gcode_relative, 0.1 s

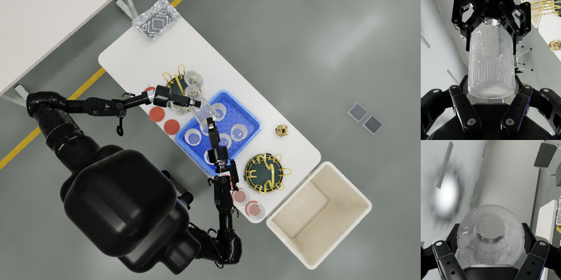R 363 3 403, 51 83 23, 22 14 -97, 80. L 365 62 412, 54 -84 -8, 10 16 -98, 71. Camera 211 -150 1388, 9 9 -99, 72 -70 0

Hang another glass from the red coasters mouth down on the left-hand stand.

T1 G91 G1 X0.0 Y0.0 Z0.0 A0.0 B0.0 C0.0 S59.8
T2 G91 G1 X0.0 Y0.0 Z0.0 A0.0 B0.0 C0.0 S55.2
